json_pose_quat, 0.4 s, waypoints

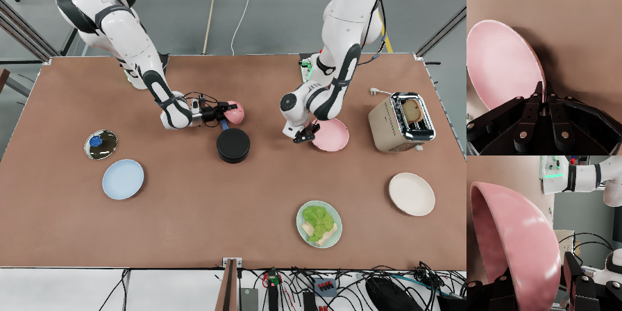R 272 19 95, -30 94 -16, -6 15 99, 42. L 386 413 24, -1 53 -85, 2 -85 -53, 7. Camera 822 26 940, -33 -1 -94, 0 100 -1
{"right": {"position": [0.272, 0.019, 0.095], "rotation": [0.097, 0.120, -0.751, -0.642], "gripper": 0.042}, "left": {"position": [0.386, 0.413, 0.024], "rotation": [0.278, -0.961, -0.010, 0.001], "gripper": 0.007}}

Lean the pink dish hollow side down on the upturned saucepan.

{"right": {"position": [0.267, -0.007, 0.098], "rotation": [0.083, 0.144, -0.856, -0.489], "gripper": 0.080}, "left": {"position": [0.386, 0.412, 0.024], "gripper": 0.000}}
